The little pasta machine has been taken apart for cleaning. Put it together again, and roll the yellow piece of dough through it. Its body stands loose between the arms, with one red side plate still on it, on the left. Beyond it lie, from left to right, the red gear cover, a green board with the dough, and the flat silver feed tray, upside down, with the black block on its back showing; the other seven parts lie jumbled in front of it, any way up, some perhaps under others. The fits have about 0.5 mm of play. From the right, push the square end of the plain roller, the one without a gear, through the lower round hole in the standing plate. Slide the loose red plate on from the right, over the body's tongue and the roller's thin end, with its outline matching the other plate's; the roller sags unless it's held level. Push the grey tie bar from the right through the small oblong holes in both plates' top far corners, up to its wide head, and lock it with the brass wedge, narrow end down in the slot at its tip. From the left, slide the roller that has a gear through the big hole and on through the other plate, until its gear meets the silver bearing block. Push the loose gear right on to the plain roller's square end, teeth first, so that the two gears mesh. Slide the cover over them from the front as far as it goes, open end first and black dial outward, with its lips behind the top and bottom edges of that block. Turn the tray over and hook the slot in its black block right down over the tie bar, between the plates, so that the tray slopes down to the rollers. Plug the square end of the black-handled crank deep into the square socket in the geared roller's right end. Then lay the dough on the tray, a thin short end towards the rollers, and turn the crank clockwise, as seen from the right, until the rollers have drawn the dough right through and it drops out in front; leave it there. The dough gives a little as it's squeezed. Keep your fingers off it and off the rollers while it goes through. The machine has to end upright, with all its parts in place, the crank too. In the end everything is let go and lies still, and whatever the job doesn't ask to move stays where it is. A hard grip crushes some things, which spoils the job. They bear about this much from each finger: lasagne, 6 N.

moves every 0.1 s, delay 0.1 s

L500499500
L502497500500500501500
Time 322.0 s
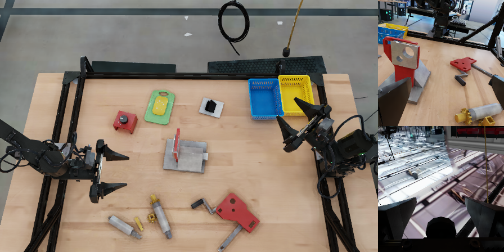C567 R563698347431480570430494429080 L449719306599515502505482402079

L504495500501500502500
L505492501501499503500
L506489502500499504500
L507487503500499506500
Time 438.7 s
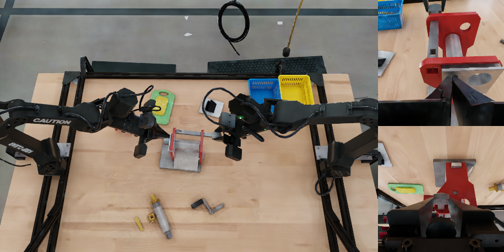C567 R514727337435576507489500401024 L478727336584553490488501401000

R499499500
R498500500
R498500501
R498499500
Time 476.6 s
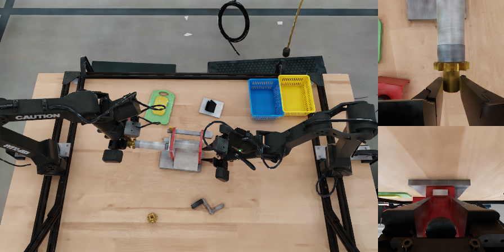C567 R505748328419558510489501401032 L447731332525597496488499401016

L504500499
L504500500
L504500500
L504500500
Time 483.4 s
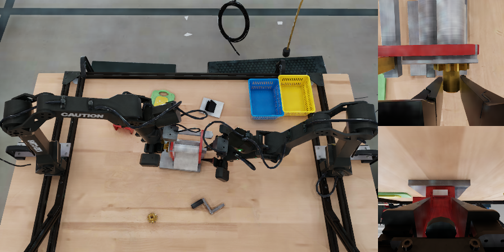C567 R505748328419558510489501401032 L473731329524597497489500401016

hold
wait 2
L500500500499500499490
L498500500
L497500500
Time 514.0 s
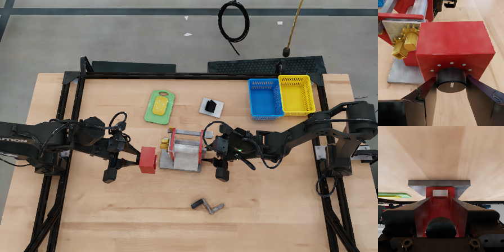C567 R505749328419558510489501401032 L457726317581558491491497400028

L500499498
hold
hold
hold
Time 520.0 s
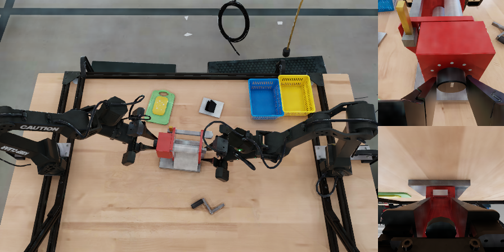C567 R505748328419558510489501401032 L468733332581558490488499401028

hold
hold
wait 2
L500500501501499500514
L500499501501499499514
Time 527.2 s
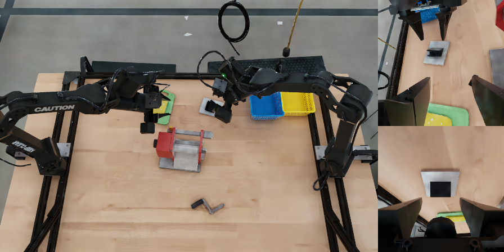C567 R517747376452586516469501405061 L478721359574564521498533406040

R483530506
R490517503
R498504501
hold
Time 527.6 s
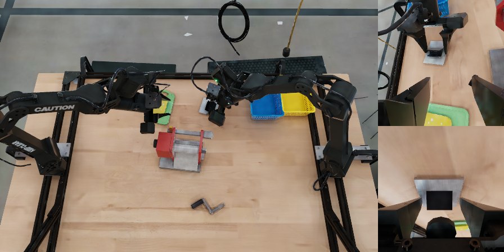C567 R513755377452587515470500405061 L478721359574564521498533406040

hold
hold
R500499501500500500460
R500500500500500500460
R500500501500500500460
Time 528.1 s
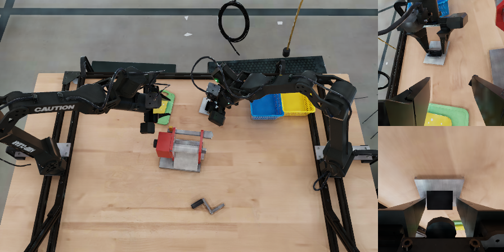C567 R513755377452587516470500405045 L478721359574564521498533406040

R500500501501500500461
R500500500500500500461
R500500499500500500461
hold
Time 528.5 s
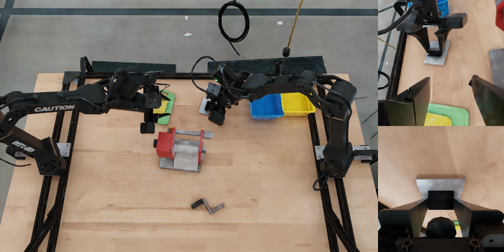C567 R513755378452586516469501405040 L478721359574564521498533406040

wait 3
R499485499502498502490
R498471498503496503490
R496468497507492507490
R494472494510489510490
R494474492512487511490
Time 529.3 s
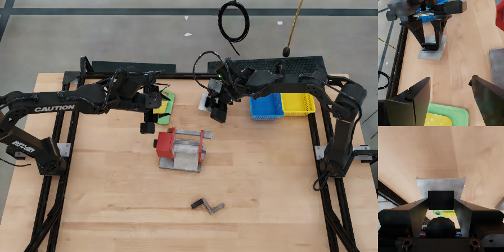C567 R512745377446582518476505403040 L478721359574564521498533406040

R495473493512488511490
R497474492512488511490
R498474491513488511490
R499473490514488511490
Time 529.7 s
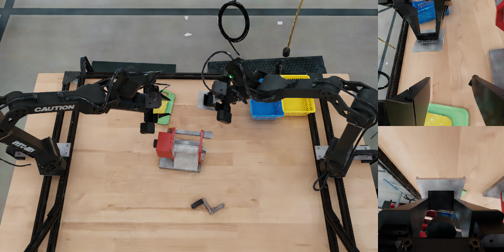C567 R510735374430569519491518402040 L478721359574564521498533406040

R500473490514489510490
R501474490514489510490
R502474489515490510490
R503474488515490510490
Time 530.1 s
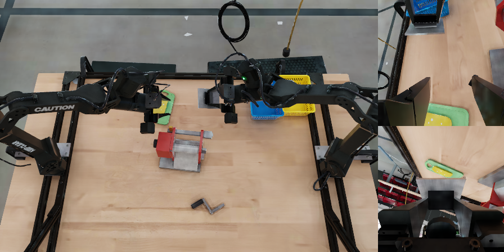C567 R510725370418554519503536407040 L478721359574564521498533406040

R504475487515490510490
R506475487516491510490
R507476487516492510490
R508476486517492510490
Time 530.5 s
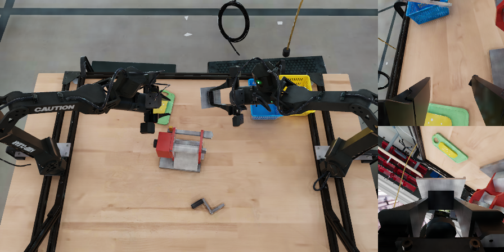C567 R511715365409538517508556417040 L478721359574564521498533406040

R508476485517492510490
R510477485517492509490
R511478484517493509490
R512479484517494510490
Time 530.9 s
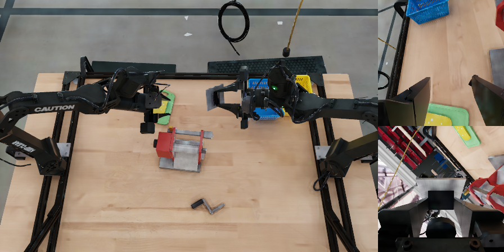C567 R515705359403522513508574433040 L478721359574564521498533406040

R512480484517494510490
R513481483517494510490
R514481482518495510490
R509489489511497506490
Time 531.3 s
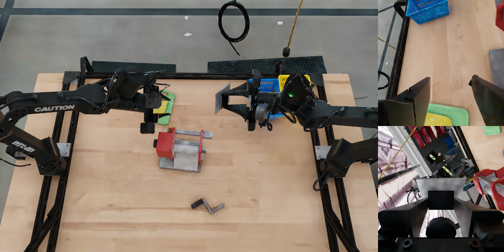C567 R520697352400505508501588453040 L478721359574564521498533406040

R503496497503499502490
hold
hold
hold
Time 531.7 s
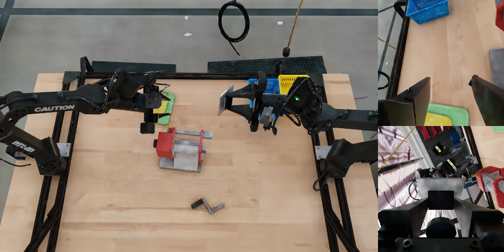C567 R521695350400501506498591459040 L478721359574564521498533406040

L488492497500500500540
L477481494500500500540
L483486495500500500526
L495495498500500500507
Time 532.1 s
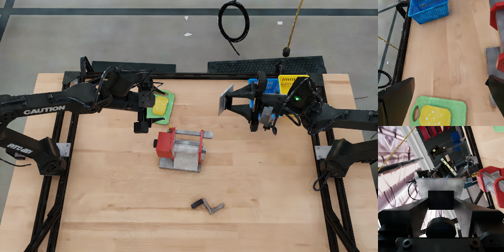C567 R521695350400501506498591459040 L473716357574564521498533406075

hold
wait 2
L502499501
L507497501500502498500
L515493502501504495500
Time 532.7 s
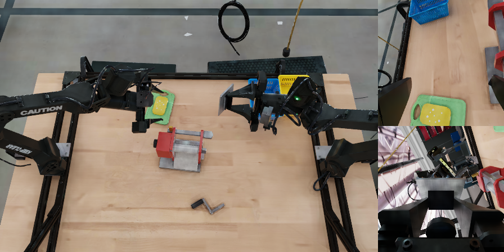C567 R521695351400501506498591459040 L473716357574564520498533406079

L523489503502506492500
L529485504503507489500
L533483505504509487500
L536480506505510485500
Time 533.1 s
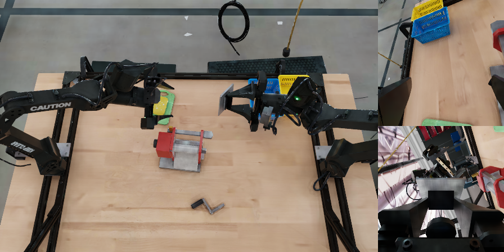C567 R521695351400501506498591459040 L483711359583554516494536407079

L538479506506512484500
L538478506507512483500
L536479505509513483500
L534480504511514482500
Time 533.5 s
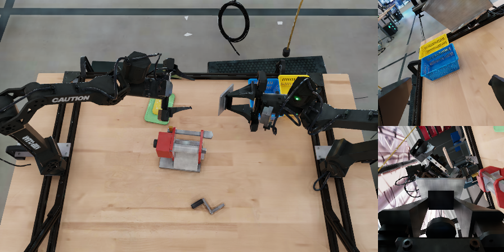C567 R521695351400501506498591459040 L499703362594533505489546412079

L531482502512514482500
L527484502513514481500
L523488501514514482500
L518492500515513483500
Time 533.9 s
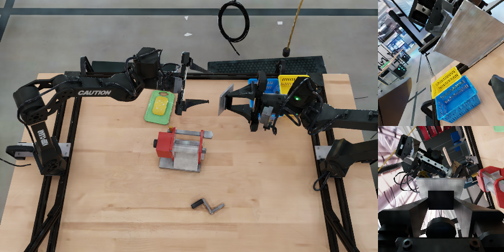C567 R521695351400501506498591459040 L511697363599508489486563423079

L513496499515512484500
L509500498515512485500
L506503497515511486500
L504505496514509487500
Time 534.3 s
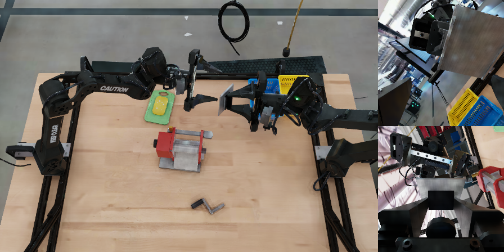C567 R521695350400501506498591459040 L516695362595490472490579440079

L501507496513508489500
L500507497512507490500
L499508497510506492500
L499506498507504495500
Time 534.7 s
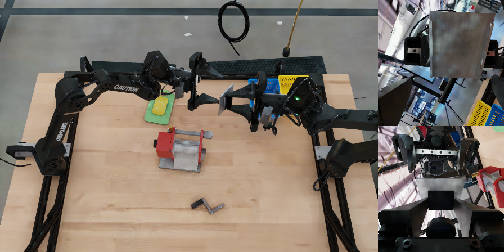C567 R521695350400501506498591459040 L517698361589482459497589455079

L499504499504502497500
hold
hold
hold
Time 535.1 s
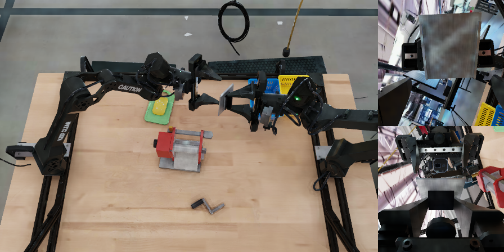C567 R521695350400501506498591459040 L517699360587480455500592460079

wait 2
L509499496499500501500
L526496491
L530495488499499501500
L517496494
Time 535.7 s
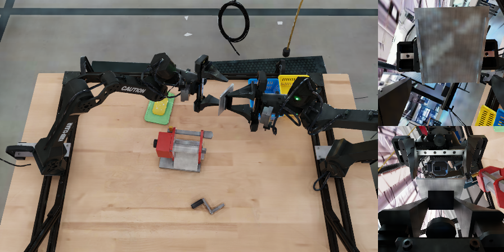C567 R521695351400501506498591459040 L523698358587481455499591459079

L504499499
hold
hold
hold
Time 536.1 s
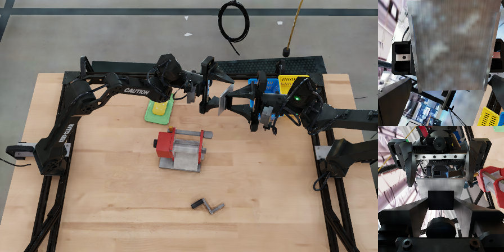C567 R521695351400501506498591459040 L525698357588482456499591459079

hold
L500500500500500500460
L500500500500500500460
L500500500500500500460
L500500500500500500460
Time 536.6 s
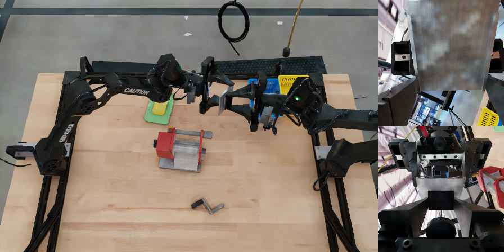C567 R521695351400501506498591459040 L525698357588482456499591459066

L500500500500500500460
L500500500500500500460
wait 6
R500500500500500500516
R500500500501500500516
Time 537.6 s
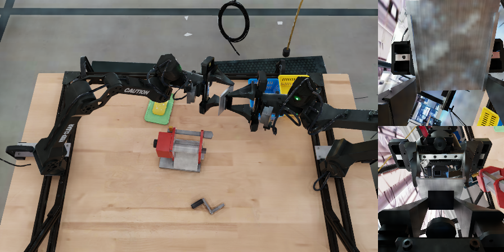C567 R521695351400501506498591459040 L525698357588482456499591459066

R500500500500500500515
hold
hold
hold
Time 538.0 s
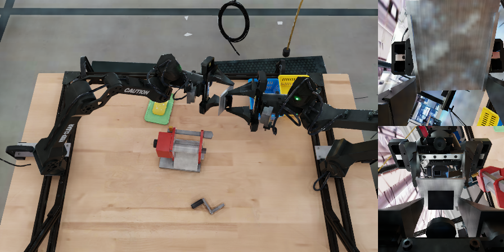C567 R521695351400501506498591459055 L525698357588482456499591459066

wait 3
R506499500
R512500499
R515500499
R515500498
R515500498
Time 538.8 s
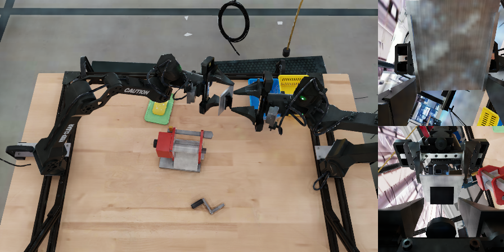C567 R525695350400500506498591459055 L525698357588482456499591459066

R512501499
R516489498501500499500
R521477496
R527466492
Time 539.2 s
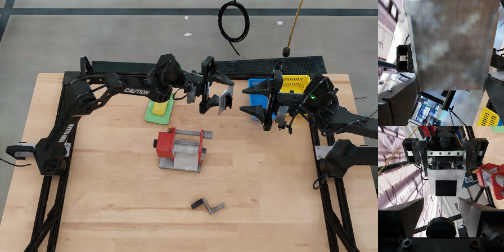C567 R532691350400501507498591459055 L525698357588482456499591459066

R530460488
R519475492
R506493496
hold
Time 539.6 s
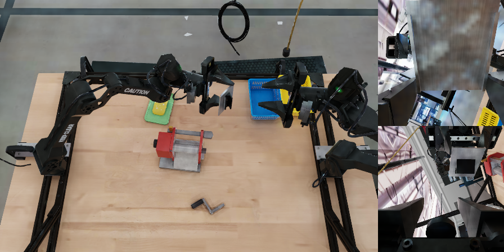C567 R541679346400500506497592461055 L525698357588482456499591459066

hold
hold
hold
R499502501497500499500
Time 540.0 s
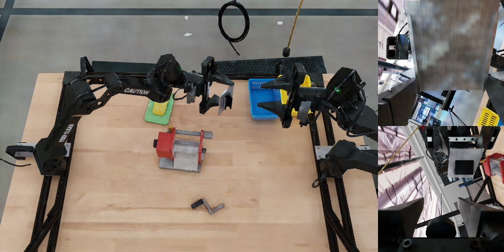C567 R540680346400501506498592460055 L525698357588482456499591459066

R497503502493501497500
R494506503486502495500
R490511504479504493500
R488516504474505491500
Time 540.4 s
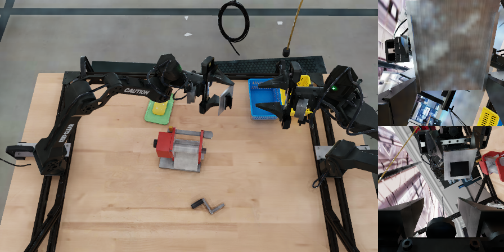C567 R539682347401507508502585448055 L525698357588482456499591459066

R488521503470507488500
R489524501468509486500
R490527499467511484500
R492529497468513482500
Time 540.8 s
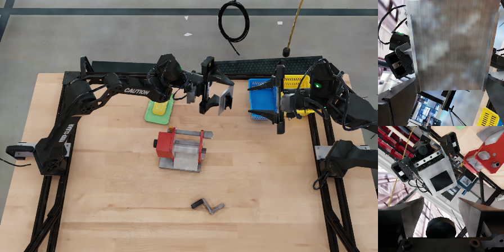C567 R534691348405528512507556418055 L525698357588482456499591459066

R495530495470515481500
R499529492473516481500
R502528492476516480500
R505524492480516481500
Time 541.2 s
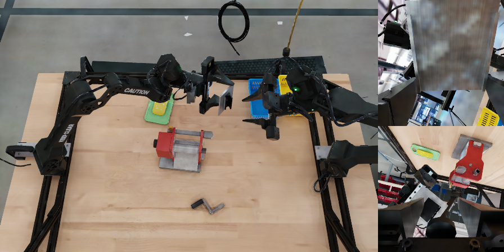C567 R533702346419558513497519402055 L525698357588482456499591459066

R507521492484516483500
R508517493489515485500
R508513494492512487500
R506508495495508491500
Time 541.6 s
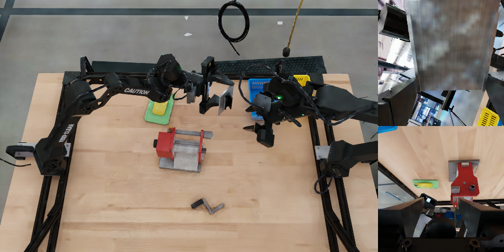C567 R536710342438577515479502402055 L525698357588482456499591459066

R504505498497505495500
R502502499499502498500
hold
hold
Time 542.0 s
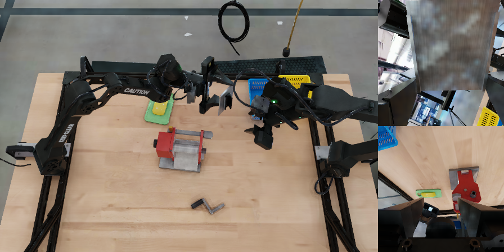C567 R538712341444582516473500404055 L525698357588482456499591459066

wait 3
L487484494
L474469487
L466460484
L466461484
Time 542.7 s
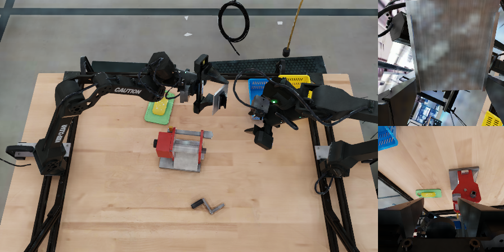C567 R538712341444582516473501404055 L519690354588481456499591459066

L466461484
L466463484
L466463484
L466463484500500501490
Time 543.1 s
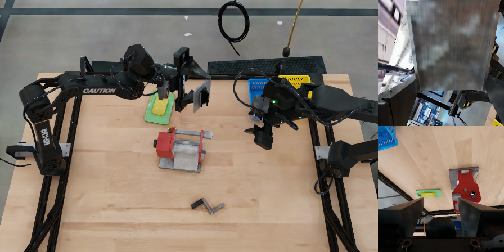C567 R538712341444582516473501404055 L506674347588481456499591459066

L480478490
L494492497
hold
hold
